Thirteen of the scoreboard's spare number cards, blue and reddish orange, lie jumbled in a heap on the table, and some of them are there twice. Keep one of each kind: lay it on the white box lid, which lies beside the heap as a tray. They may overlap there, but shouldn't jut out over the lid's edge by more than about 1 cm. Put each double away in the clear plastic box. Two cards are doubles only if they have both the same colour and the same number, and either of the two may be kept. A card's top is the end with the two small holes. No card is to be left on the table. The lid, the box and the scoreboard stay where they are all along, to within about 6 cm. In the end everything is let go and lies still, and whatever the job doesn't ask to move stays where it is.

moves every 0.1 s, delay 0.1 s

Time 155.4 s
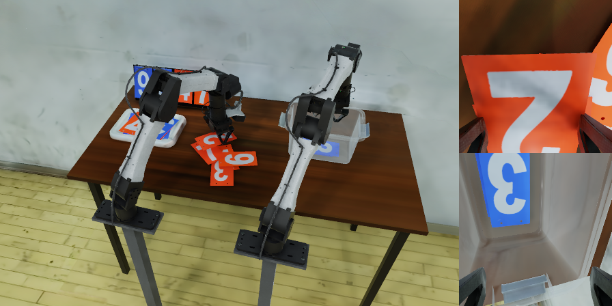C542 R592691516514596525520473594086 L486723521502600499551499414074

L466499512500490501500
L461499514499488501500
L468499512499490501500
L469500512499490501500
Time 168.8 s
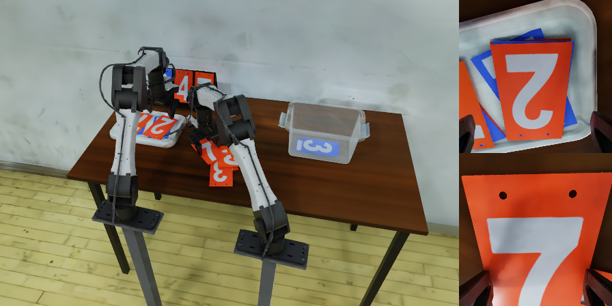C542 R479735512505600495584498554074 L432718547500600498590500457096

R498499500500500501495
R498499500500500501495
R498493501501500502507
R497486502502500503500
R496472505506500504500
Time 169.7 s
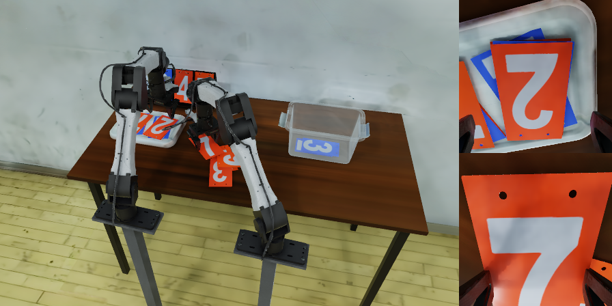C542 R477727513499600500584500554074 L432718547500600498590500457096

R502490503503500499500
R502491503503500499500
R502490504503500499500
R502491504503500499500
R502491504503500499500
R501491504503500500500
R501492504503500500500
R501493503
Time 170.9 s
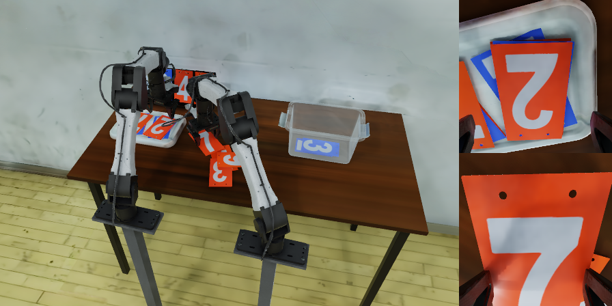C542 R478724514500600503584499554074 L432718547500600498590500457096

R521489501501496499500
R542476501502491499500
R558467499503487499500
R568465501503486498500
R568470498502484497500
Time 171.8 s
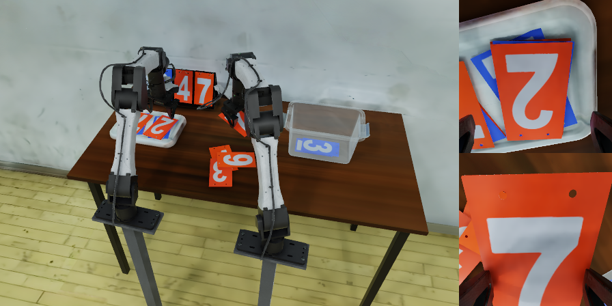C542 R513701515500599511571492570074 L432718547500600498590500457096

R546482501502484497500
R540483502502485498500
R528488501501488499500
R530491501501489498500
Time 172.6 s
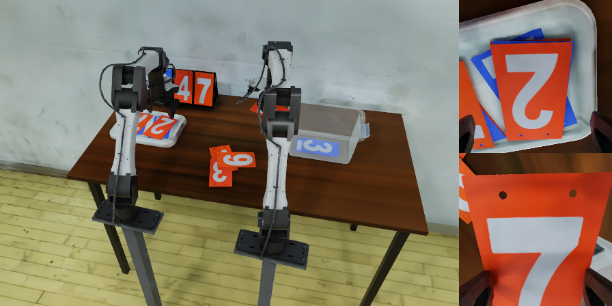C542 R540690516504598517554484582074 L432718547500600498590500457096

R535502500500490498500
R539502501500488497500
R533502501500491498500
R533506502500490497500
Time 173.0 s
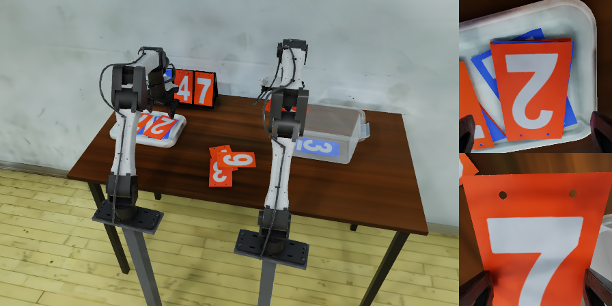C542 R552688516506598520547480586074 L432718547500600498590500457096

R536510502499490497500
R540511503499489496500
R535512504499492497500
R535515506498491498500
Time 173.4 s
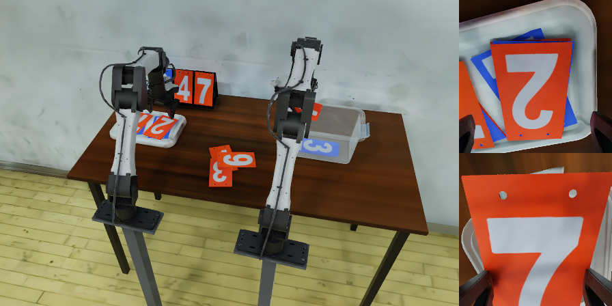C542 R563686515510597523539475589074 L432718547500600498590500457096

R538519506497490497500
R543522506497489497500
R535523504496491499500
R533527505495491500500
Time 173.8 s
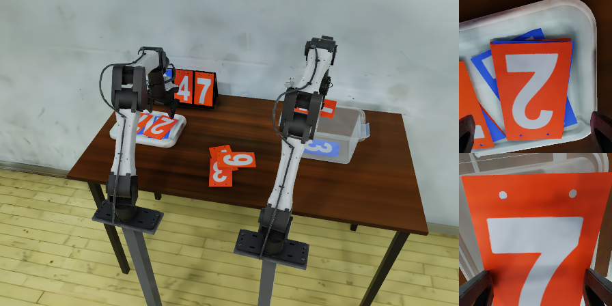C542 R576685516513596525531472591074 L432718547500600498590500457096

R534533506494491500500
R535538504492490501500
R526550501489493505500
R516559501487494507500
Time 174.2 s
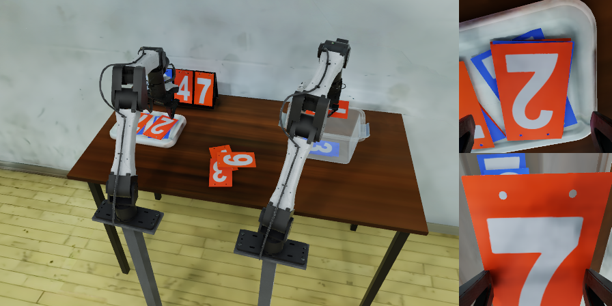C542 R587690517515596523524474594074 L432718547500600498590500457096

R506559502487496508500
R501561501486497509500
R499561501486498510500
R499557501488499509500
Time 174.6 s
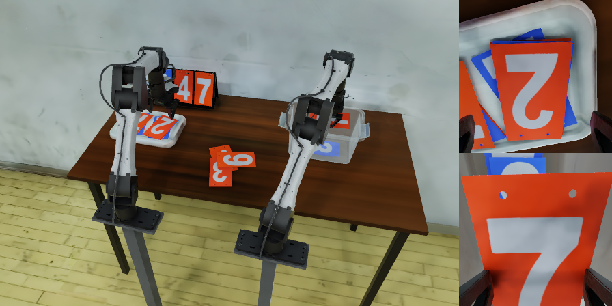C542 R588703517509599511522487597074 L432718547500600498590500457096

R499557501490499508500
R499553499492500507500
R498550498493500507500
R496544495493500507500
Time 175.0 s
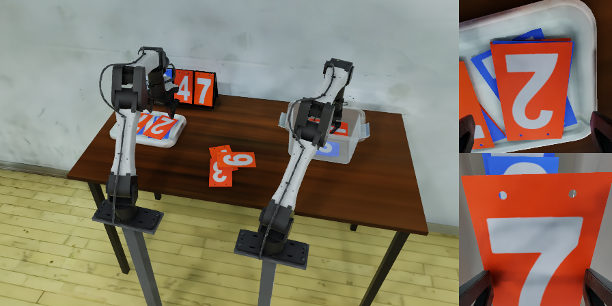C542 R589713518506600506522492597074 L432718547500600498590500457096

R496541495493500507500
R496540495493500507500
R496540495494500506500
R496543495493500507500
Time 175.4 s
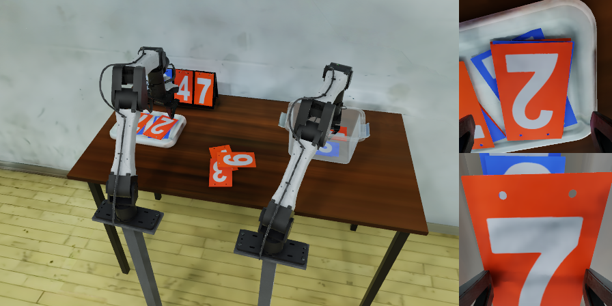C542 R589717518506600506522493597074 L432718547500600498590500457096

R495541493492500507500
R495537494494500506500
R496538495494500506500
R495539493493500507500
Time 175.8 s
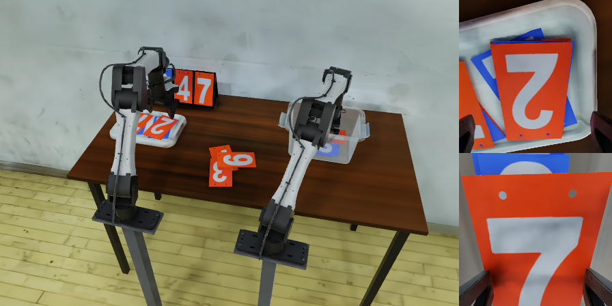C542 R589721518505600504522495597074 L432718547500600498590500457096

R495534494494500506500
R495534494494500506500
R495533493494500506500
R495532493494500506500
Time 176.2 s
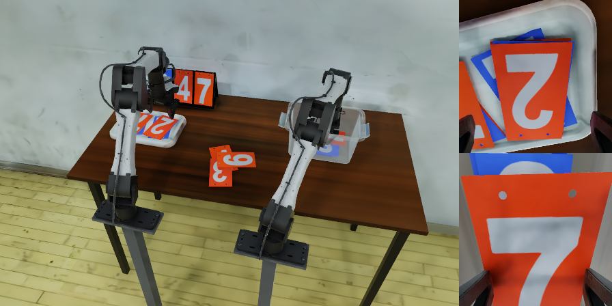C542 R589722518505600504522495597074 L432718547500600498590500457096

R495531493494500506500
R496526495495500505500
R498517496497500504500
R500507498
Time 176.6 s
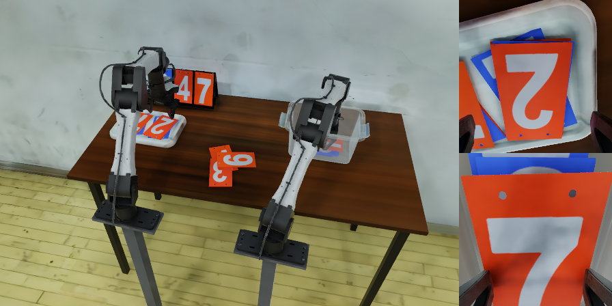C542 R587729516500600498522502598074 L432718546500600498590500457096

hold
hold
hold
hold
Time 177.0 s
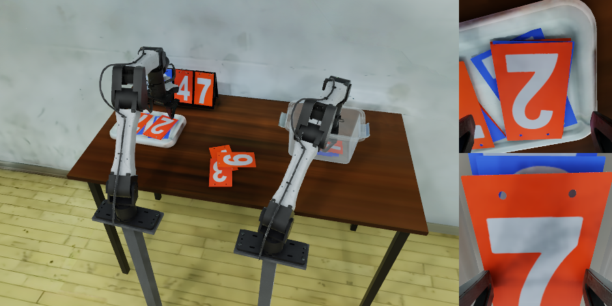C542 R587730516499600498522502598074 L432718546500600498590500457096

hold
R500499501500500500514
R500499501500500500513
R500499501500500499507
R501498502
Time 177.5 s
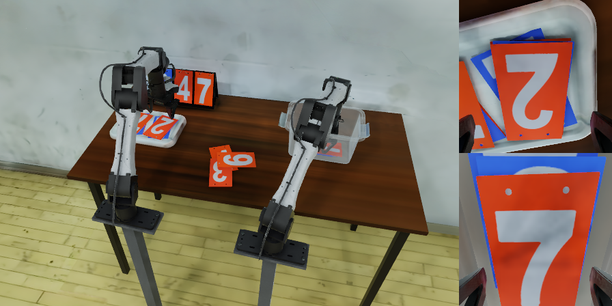C542 R587730516499600498522502598086 L432718546500600498590500457096

R500498501
R501498501
R501474502503500498500
R501450502505500497500
R502432503510500494500
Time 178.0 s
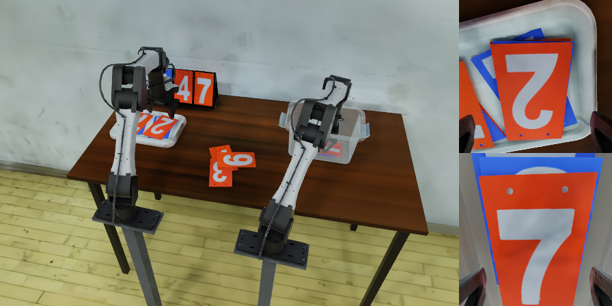C542 R587724515499600498522502598086 L432718546500600498590500457096

R503427505515500492500
R499424501517500491500
R495412500520500489500
R480427495515499492500
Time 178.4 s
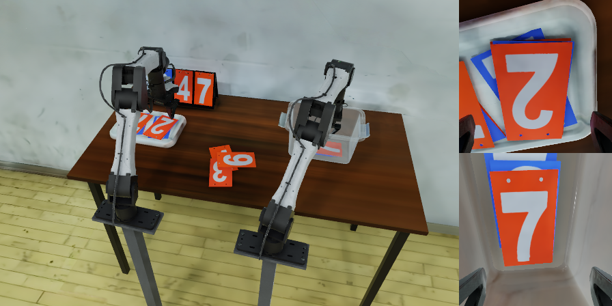C542 R588705518507599514521485596086 L432718546500600498590500457096

R467451490507498496500
R457474490501497500500
R453488491498497501500
R453491489497498502500
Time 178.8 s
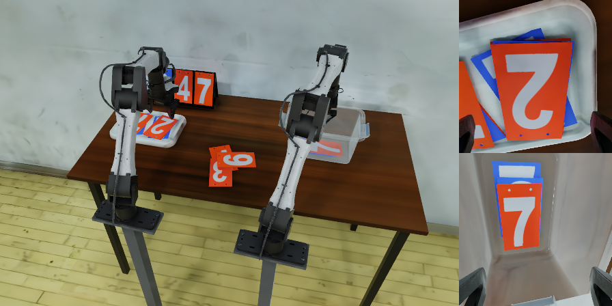C542 R577694516508598518517481597086 L432718546500600498590500457096

R455487487498499501500
R468485489
R467487488500500500500
R464490486499499500500
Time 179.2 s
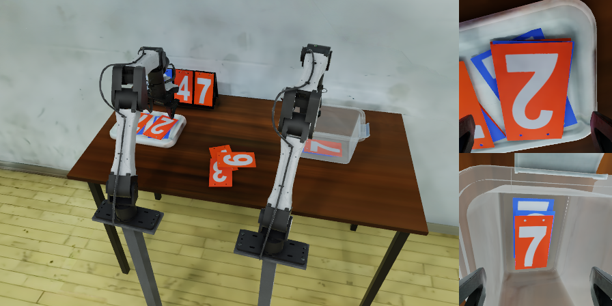C542 R565694514505599515514484598086 L432718546500600498590500457097

R457493486498498501500
R467491490
R468494490500500500500
R466498488499500500500
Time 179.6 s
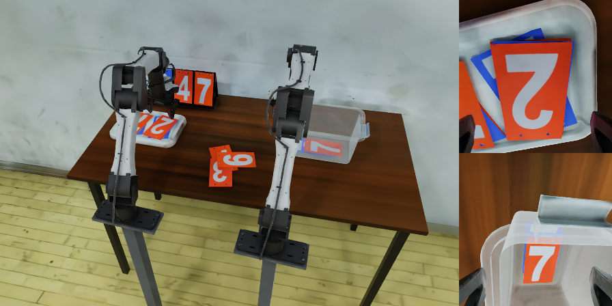C542 R553695511503599511511488599086 L432718546500600498590500457097

R459501487498499500500
R468498489
R471501489500500500500
R471506489500500500500
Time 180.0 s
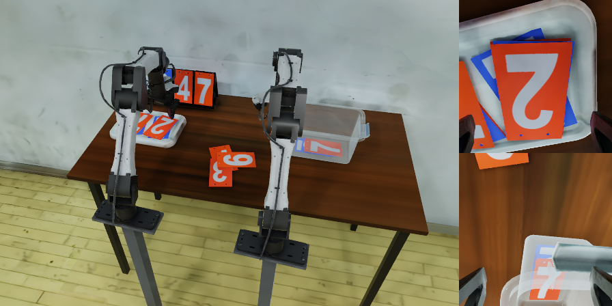C542 R542698509501600507507492599086 L432718546500600498590500457097

R464510487499499500500
R471505489
R473506489500499499500
R473509489501500499500
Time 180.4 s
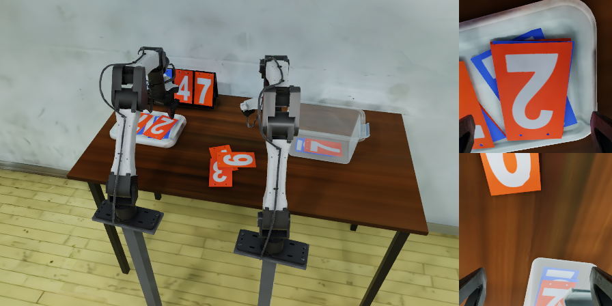C542 R532704507500600505504495600086 L432718546500600498590500457097

R467514487499499499500
R474509488
R475509489500500499500
R474513489500499499500
